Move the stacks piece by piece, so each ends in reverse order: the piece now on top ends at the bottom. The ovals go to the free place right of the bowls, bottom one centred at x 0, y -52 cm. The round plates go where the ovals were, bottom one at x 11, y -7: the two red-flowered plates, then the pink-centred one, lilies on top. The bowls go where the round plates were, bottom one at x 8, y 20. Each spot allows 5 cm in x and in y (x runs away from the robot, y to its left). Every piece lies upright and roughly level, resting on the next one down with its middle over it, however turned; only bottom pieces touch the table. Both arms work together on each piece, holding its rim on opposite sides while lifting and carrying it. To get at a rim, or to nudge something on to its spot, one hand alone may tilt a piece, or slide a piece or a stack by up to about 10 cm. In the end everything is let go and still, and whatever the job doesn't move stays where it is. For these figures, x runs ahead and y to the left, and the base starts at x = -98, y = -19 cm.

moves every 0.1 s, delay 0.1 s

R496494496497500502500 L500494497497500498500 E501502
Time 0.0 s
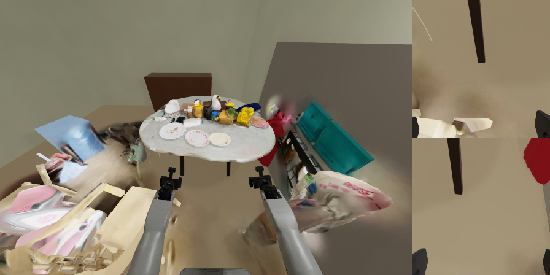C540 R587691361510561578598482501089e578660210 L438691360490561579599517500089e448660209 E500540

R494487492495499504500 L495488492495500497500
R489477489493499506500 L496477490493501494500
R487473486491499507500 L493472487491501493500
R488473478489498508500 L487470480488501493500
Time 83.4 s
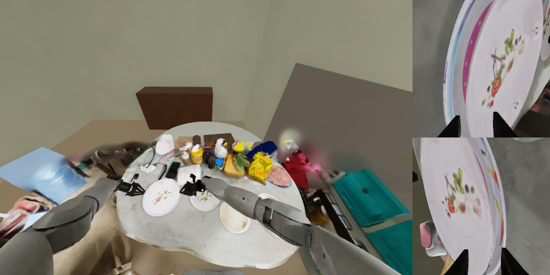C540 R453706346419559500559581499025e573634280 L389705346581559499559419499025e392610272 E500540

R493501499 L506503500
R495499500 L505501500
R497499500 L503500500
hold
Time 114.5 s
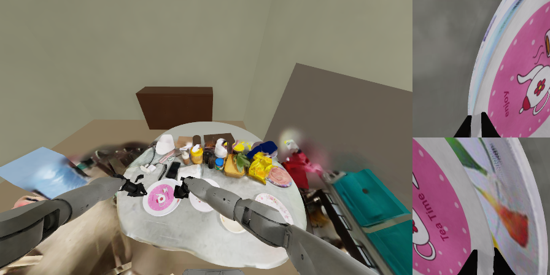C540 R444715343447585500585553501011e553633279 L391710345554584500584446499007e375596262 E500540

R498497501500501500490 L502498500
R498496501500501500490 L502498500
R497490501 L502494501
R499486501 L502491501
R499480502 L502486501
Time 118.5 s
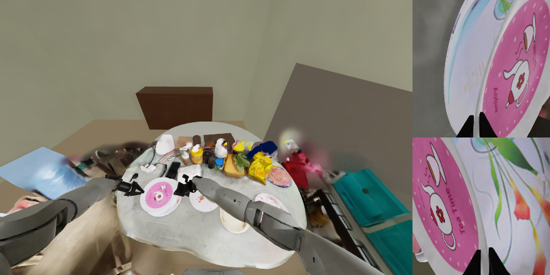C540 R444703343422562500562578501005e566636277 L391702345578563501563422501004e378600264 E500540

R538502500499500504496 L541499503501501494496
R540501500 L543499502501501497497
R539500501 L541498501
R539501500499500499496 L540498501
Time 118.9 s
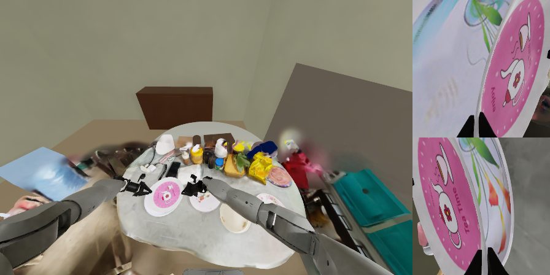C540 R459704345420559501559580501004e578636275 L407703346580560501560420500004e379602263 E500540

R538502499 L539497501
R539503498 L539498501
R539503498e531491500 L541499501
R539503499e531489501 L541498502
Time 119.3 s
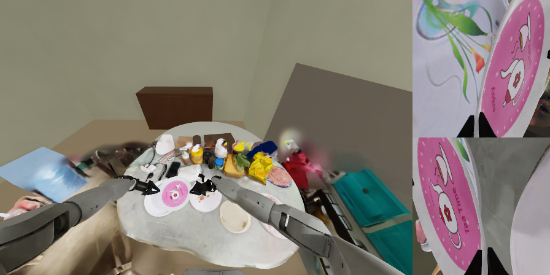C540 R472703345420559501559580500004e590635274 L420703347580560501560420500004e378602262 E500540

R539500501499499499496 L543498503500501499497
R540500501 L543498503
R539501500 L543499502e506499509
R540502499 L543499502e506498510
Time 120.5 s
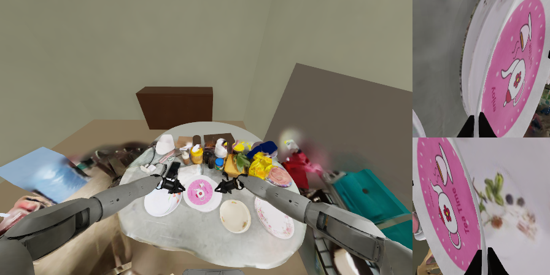C540 R516704348421561500561579500004e617624271 L463704349580560500560420501004e386606269 E500540

R518507499e510486507 L520502504501502502497
R515507500499499498496 L516505503
R511509497499499497496 L513506503
R508511495499499497496 L510507501501501502497
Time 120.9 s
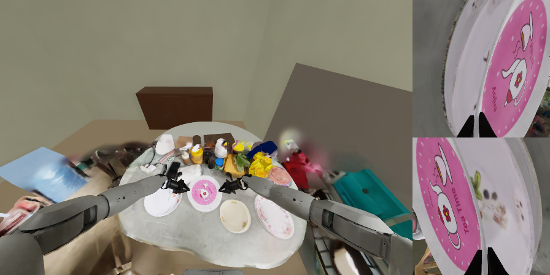C540 R521706350421562501562579501004e620621273 L468705351579561500561421500004e389607271 E500540

R507511494498499498496 L508507500
R505509493498499498496e502491507 L506505499
R503509493498499498496e501490509 L504505499
R503507496499498497496 L503506500500500501497
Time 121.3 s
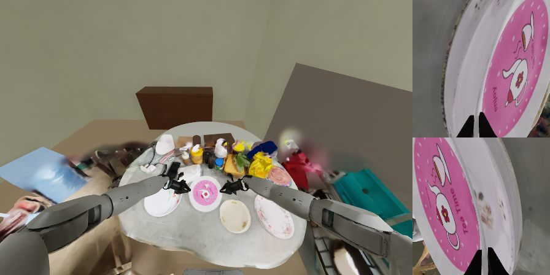C540 R522709349422562501562578500005e621620273 L470708350578563500563422500004e390609272 E500540

R503508497499498497496 L503506502
R502509495498499498496 L501505501
R501507493498499498514 L501503500501501501514
R501505493498499499509e500496503 L501502499501501501510
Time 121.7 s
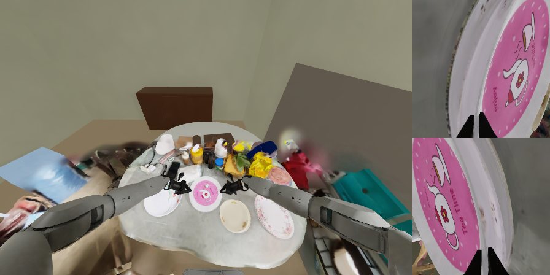C540 R523710350423564502564577501006e620618275 L470710351578563500563422500005e391609273 E500540

R501504492498498499507e500496503 L501500500500500501508
R502504491497498499500 L500499502
R502504490497498499500 L500500502
R500503492 L500499502
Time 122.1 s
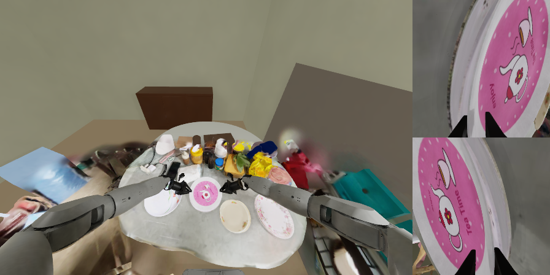C540 R523710351423564502564577501014e620618276 L471710350577564499564423500013e391609273 E500540

R500503493 L501499501
R500501496 L500499501
R500501497 L500499501
R501501498 L500498501
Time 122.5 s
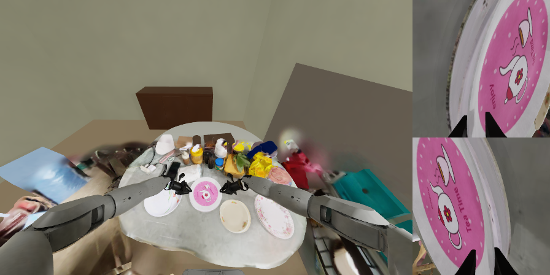C540 R523710350423564501564577500014e620618276 L471710350577564499564423500013e392610273 E500540

R500500498
hold
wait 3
R509492499 L492491501
R517484499 L483483500
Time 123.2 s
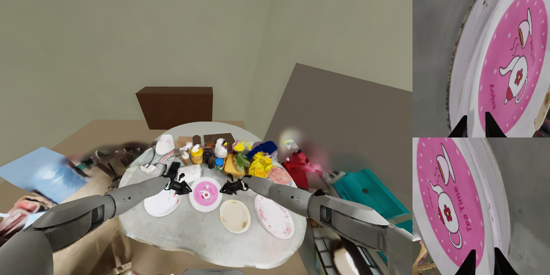C540 R523710349423564500564577500014e622617276 L471710350577564499564423500013e390609272 E500540

R518476501 L478475500
R518471506e523479499 L474471502
R500475507502501499508e511485504 L468475503501499500509
R482479508502501499508 L465482502501500500509
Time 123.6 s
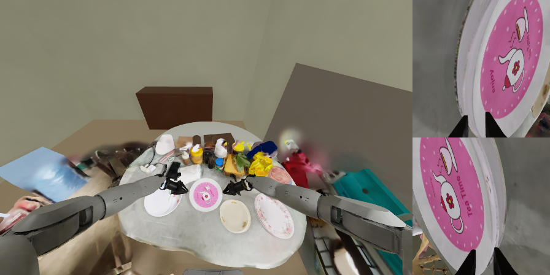C540 R529704347425566498566575499016e626614275 L462703349576565499565424500016e385604269 E500540

R470486505502501500506 L460491498500500501505
R464490499 L459494498
R467493499501500500500 L458495498500500502500
R470494501 L458495498
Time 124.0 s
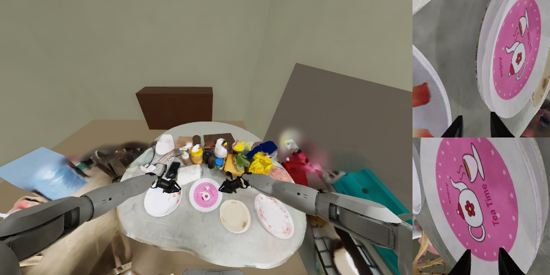C540 R518701347426567499567574500021e623614277 L448701348576565499565424499021e380600266 E500540

R471493501501501500500 L459493499500499502500
R469492501501501500500e484512500 L459493499500499502500
R469492500501501500500e482514498 L459493498499500502500
R468494498500500500500 L459495498
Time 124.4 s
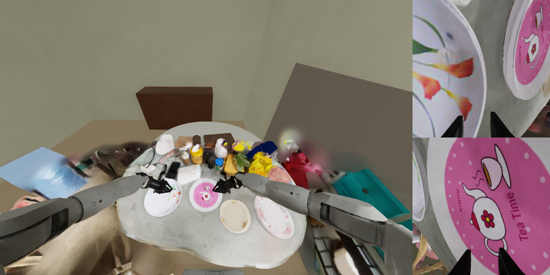C540 R507700348427569501569573500021e618617279 L433700347574567499567426499021e376597264 E500540

R469497496 L460494499500499502500
R468494500500501500500 L460494499
R469493501e480513498 L459493498500500502500
R470492502501501500500e479515496 L458494499
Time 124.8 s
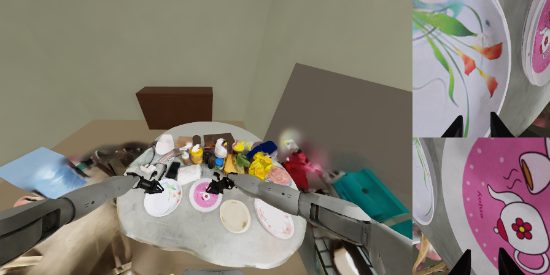C540 R496700346429571500571571500021e610621280 L419700346572569499569428499021e374594262 E500540

R470494499500501500500 L460493500500499502500
R470498496500500499500 L460493500
R470495499501501499500 L460493498500499502500
R470493501e476513496 L459494498e498500495
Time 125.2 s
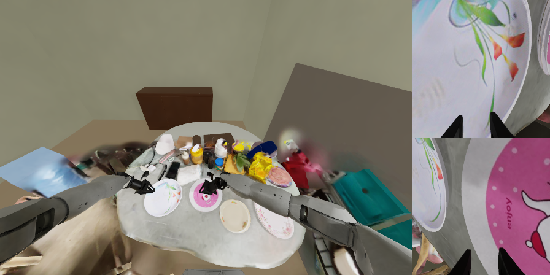C540 R485700344431572499572569501021e602626279 L404699345570571499571430499021e373593262 E500540

R470492501500501500500e474515494 L460493499e499502496
R469495498 L461496497499499501500
R468500494499500499500 L461501492498500503500
R468497499 L461498496
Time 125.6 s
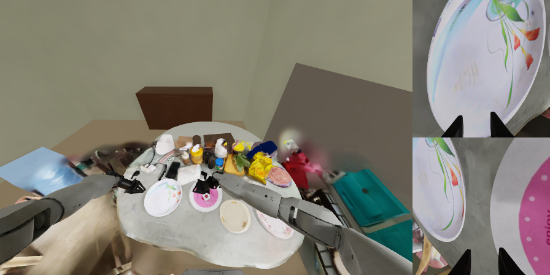C540 R474699343432574499574568500021e593630279 L388699343568573499573432500021e373593261 E500540

R467500502501501500500e468511496 L476500502501499501500
R470504502e467512493 L488504504
R479504500 L499504501
R485509496 L509506501e506510500
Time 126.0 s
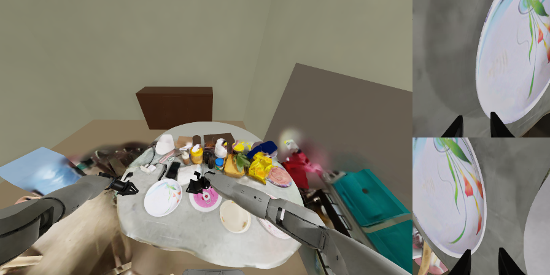C540 R462700343433574500574567501021e583633278 L380700345567574500574433499021e374595262 E500540

R490509502 L511509500e506511499
R493509506 L511512496
R492505505 L508511495
R493502504 L506505498
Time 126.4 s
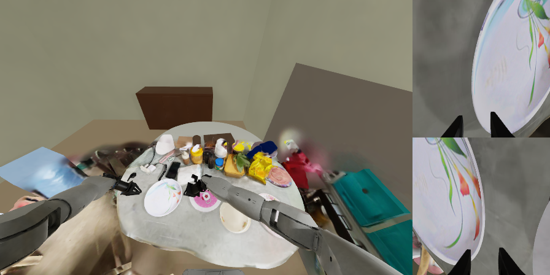C540 R460706343433575500575567500021e578635278 L385704344567574500574433499021e376598263 E500540

R492500503 L504502500
R494500504 L504502500
R495502504 L505503500
R495502504 L505503499
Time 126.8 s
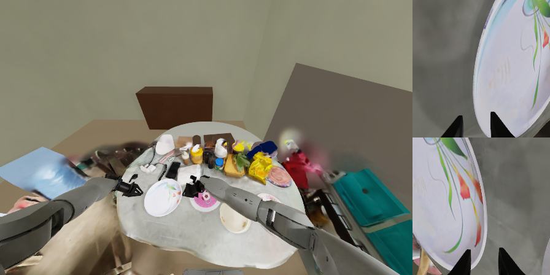C540 R458708342433574499574567500021e575635278 L386706344567574500574433499021e377599263 E500540

R495500504 L505502500
R496498504 L502500500
R498496504 L501498500
R500496504 L500497501
